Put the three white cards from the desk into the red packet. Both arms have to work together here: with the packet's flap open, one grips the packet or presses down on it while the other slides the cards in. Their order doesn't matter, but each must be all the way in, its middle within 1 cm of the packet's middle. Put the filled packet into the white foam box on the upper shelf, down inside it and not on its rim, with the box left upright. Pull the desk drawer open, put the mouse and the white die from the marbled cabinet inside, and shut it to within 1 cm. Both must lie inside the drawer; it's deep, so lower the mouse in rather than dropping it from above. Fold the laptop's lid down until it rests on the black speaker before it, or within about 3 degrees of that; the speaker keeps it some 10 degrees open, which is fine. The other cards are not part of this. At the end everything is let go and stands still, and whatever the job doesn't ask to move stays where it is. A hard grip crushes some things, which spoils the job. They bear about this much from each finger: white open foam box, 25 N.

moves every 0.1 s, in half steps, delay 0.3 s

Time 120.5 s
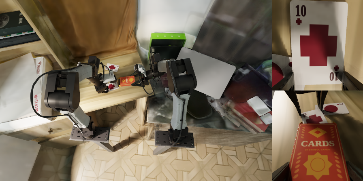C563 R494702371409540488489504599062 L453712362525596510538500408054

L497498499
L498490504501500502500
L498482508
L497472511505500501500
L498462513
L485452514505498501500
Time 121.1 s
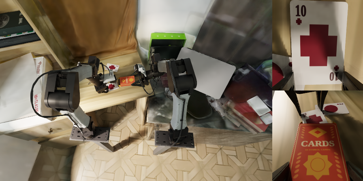C563 R494702371409540488489504599062 L453712362525596510538499408054

L471442518508498502500
L474434530510500496500
L487428541511502491500
L505440544513504490500
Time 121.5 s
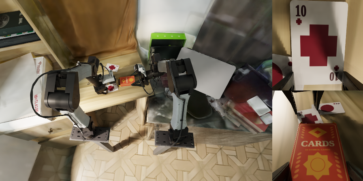C563 R494702371409540488489504599062 L451711358524597503539493408054

L518458538513504490500
L526472531510504489500
L528478527508502490506
L529478529508502490500
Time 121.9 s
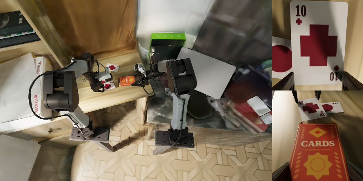C563 R494702371409540488489504599062 L449706360525597502539492408051

L528476527509502492500
L500500500500500500506
L500500500
hold
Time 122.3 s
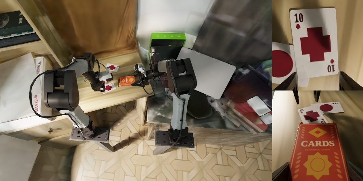C563 R494702371409540488489504599062 L450707360527596500538490408048

L503494505502500499506
L504492510
L504492510
L504490510504500500506
